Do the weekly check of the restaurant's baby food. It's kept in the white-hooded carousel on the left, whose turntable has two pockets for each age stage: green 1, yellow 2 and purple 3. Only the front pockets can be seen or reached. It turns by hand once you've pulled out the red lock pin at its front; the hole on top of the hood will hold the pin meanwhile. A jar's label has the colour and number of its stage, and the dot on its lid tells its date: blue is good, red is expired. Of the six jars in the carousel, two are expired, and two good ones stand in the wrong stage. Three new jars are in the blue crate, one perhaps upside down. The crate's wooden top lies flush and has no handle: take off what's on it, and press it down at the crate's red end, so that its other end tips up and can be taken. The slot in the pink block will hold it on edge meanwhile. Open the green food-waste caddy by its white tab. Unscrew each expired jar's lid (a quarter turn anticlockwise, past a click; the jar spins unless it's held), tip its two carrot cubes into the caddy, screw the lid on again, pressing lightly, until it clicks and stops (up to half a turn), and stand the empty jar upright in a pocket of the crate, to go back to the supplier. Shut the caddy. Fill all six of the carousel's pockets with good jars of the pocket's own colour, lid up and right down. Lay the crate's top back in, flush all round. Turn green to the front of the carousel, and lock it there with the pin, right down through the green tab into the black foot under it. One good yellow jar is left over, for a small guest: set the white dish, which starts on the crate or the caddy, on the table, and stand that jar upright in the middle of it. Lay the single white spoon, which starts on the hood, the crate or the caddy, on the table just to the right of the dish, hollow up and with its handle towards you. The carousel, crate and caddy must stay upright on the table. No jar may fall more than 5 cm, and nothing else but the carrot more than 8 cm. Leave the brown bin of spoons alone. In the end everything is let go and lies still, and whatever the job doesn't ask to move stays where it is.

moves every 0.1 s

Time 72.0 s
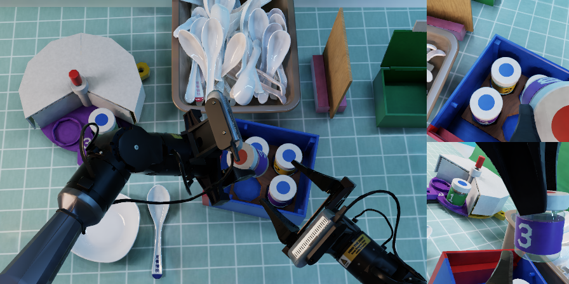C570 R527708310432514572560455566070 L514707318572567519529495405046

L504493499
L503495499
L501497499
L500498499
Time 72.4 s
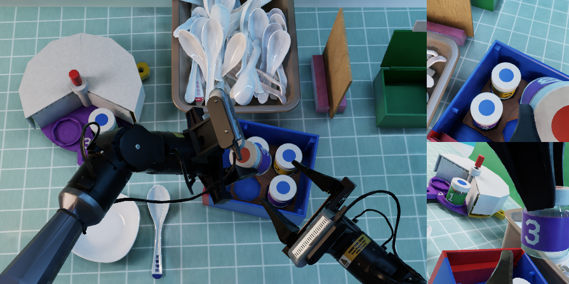C570 R527708310432514572560455566070 L515705318572566519529495405046

hold
hold
R492503510500499501500
R484506520500498502500
R478504526501498502500
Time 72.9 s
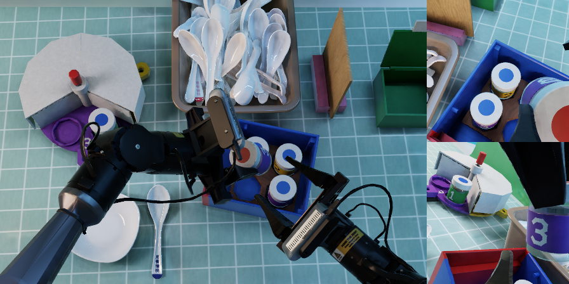C570 R524711314431514571560456567070 L515705318572566519529495405046

R476500527502498503500
R479499522
R482498517
R488497510
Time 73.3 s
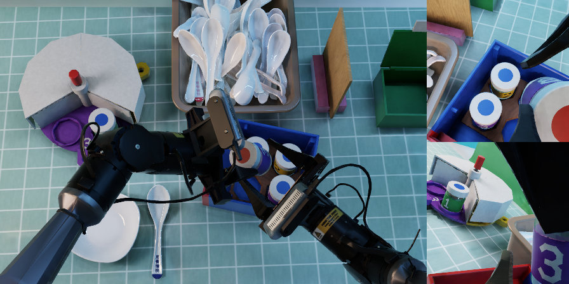C570 R518712321430513570560456567070 L515705318572566519529495404046

R494496505
R498497503
R498497502
R498497502
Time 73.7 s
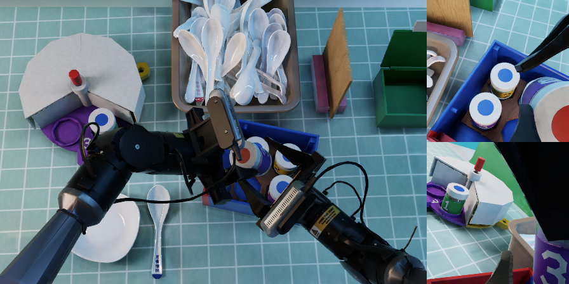C570 R517712321430512570560456567070 L515705318572566519529495404046

R498497502
R499498502500500500460
R500499501500500500460
R500501500499500499460
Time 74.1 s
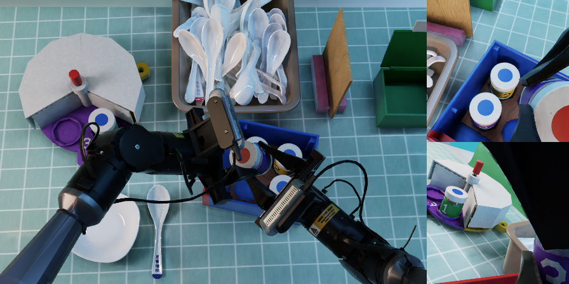C570 R517711322430511570560456567044 L515705318572566519529495404046

R500501500499500499460
R500501500499500500460
R500501500499500500460
L500500501496493499490
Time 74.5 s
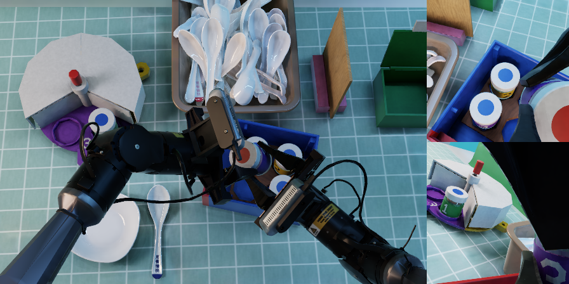C570 R517711322430512570560456567044 L515705318572566519530494405046

L500500501492486498490
L500501501487476497490
L501501501483469496490
L501500501481465495490
